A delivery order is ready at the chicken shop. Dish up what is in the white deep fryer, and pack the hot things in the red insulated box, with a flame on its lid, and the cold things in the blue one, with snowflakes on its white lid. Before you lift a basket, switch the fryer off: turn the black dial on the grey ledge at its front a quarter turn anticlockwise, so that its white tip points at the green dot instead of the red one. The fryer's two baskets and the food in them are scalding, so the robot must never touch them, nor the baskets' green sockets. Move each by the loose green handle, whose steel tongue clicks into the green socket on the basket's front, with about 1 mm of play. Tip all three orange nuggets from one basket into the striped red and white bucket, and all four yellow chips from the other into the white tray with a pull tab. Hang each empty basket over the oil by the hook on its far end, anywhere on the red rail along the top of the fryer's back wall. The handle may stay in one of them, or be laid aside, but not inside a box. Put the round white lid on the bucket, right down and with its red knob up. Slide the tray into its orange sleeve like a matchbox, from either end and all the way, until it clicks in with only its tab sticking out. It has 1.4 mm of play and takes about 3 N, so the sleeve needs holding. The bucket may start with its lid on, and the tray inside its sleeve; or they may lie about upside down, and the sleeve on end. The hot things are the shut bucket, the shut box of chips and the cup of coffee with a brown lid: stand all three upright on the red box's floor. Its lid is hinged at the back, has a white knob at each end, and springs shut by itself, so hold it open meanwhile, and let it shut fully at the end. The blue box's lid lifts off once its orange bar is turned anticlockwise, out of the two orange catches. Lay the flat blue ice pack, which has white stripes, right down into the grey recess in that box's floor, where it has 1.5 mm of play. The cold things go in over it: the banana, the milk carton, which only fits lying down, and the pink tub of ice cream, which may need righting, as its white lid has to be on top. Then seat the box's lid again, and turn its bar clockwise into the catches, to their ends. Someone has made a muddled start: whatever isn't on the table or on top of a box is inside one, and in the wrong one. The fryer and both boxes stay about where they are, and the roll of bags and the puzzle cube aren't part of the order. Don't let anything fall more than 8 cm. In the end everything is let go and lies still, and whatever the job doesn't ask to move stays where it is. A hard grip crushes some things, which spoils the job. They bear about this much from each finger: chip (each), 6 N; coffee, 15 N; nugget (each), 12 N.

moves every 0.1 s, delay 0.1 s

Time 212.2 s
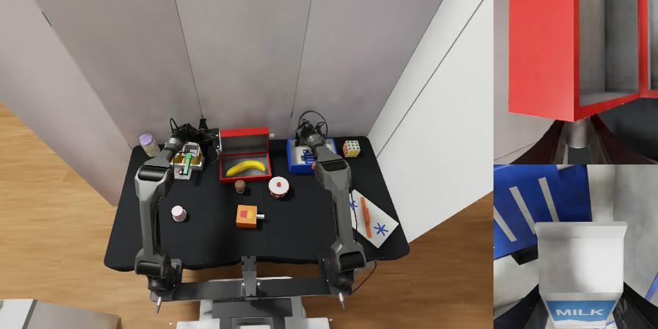C556 R582749437552583520512470595042 L457733441535580549507550414016

R502505502
R501505502
R501505502
R501504501
R501502501
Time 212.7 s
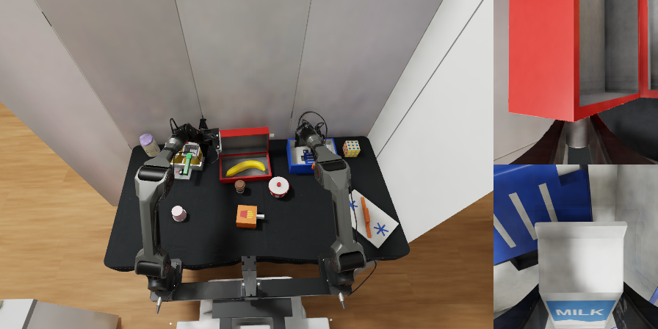C556 R582750437552583520512470595042 L457733441535580549507550414016

hold
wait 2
R501501500499500500515
R501501500499500500515
R500501500499500500513
hold
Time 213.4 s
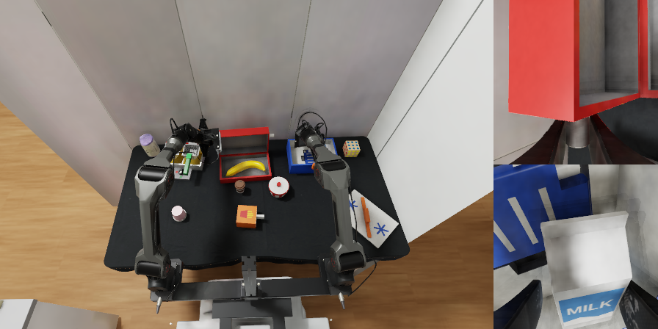C556 R582751438552583520512470595055 L457733441535580549507550414016

R500498500
R500498500
hold
R492487497
R484475494
R477465490501502501500
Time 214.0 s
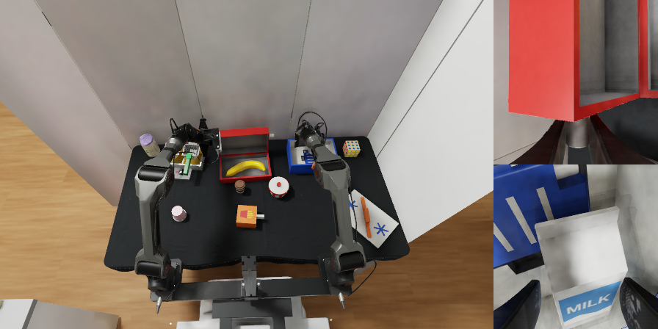C556 R582750438552583520512470595056 L457733441535580549507550414016

R470459490503503503500
R463465490507507507500
R461472491510512510500
R462480491512516513492
R464486491511518514492
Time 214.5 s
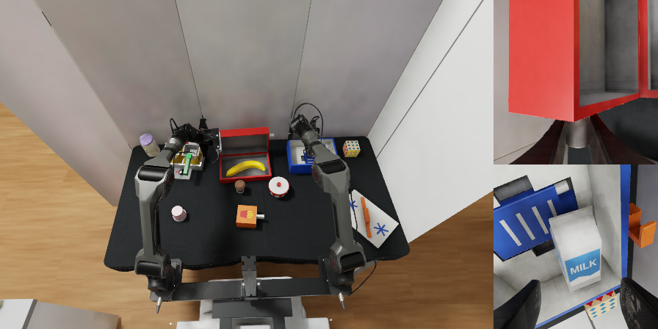C556 R569736435546586523525463589053 L457733441535580549507550414016

R466490491511519514500
R468493491510519514500
R468495491509520514500
R469496491508520514500
R469497491507520514500
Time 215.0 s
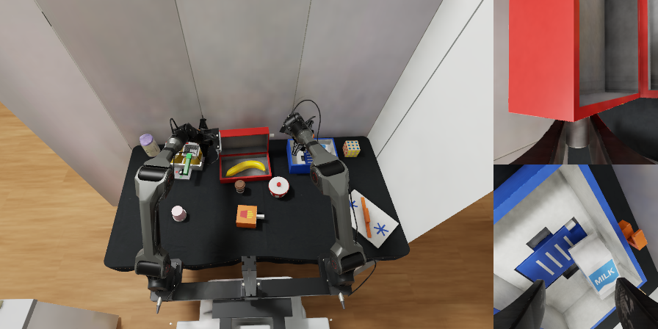C556 R559733432537590524552459575049 L457733441535580549507550414016

R469496492507520514500
R469495492507520515500
R468494492507521515500
R468494492506521515500
R468496492505521514500
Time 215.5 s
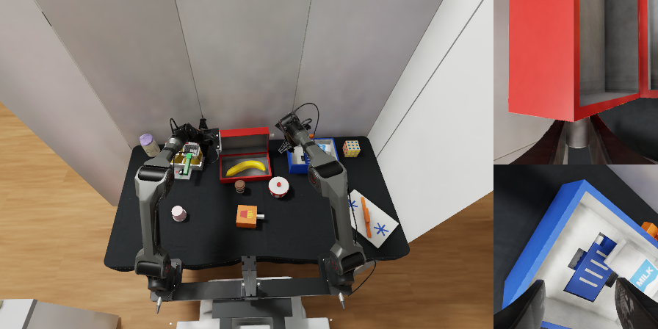C556 R548733429526594523578465552049 L457733441535580549507550414016

R468496492505521514500
R469495492504521514500
R469495492503522514500
R468495493503522514500
R468496492502522514500
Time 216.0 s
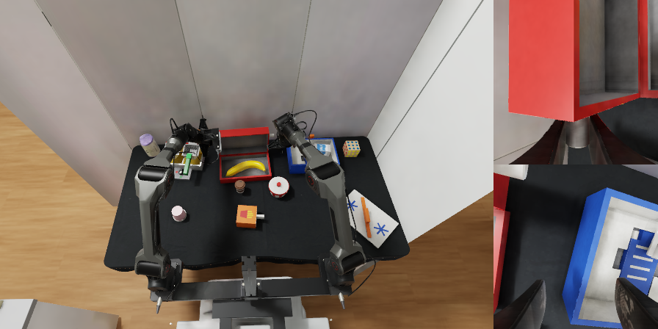C556 R536732427514596522596481521049 L457733441535580549507550414016

R468498492502521514500
R469499492501522514500
R469499492500522514500
R468498493500522514500
R468500493499522513500
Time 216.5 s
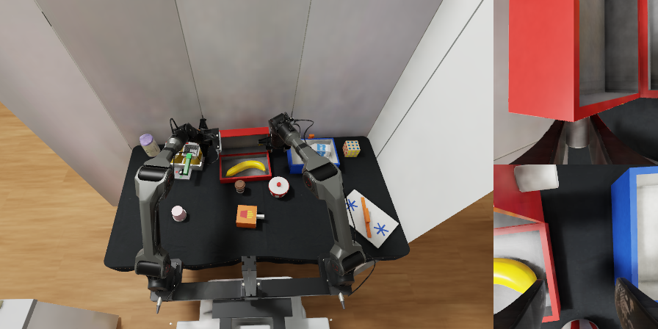C556 R526731424505598521600497493049 L457733441535580549507550414016

R468502493498522513500
R468502492497522512500
R469503491497522512500
R469503490496522512500
R470503490495522511500
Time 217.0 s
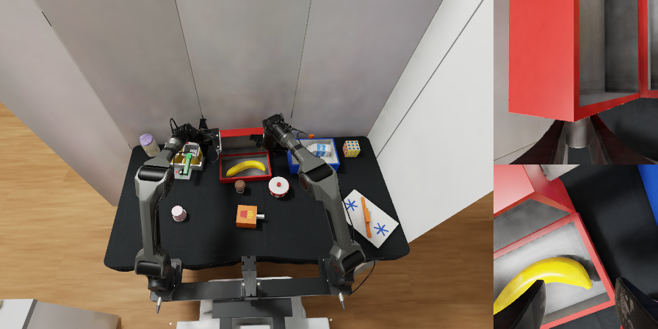C556 R514731422494598519590514459049 L457733441535580549507550414016

R470504491495522511500
R470505491494522511500
R470507491493522511500
R472509491493521510500
R473510491493521509500
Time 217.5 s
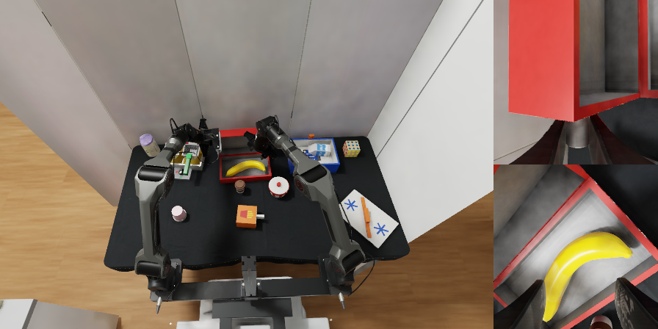C556 R504733420486597517572522435049 L457733441535580549507550414016

R476510492493517508500
R479510493494515507500
R482511494495512505500
R484512495495510505500
R487508496497507503500
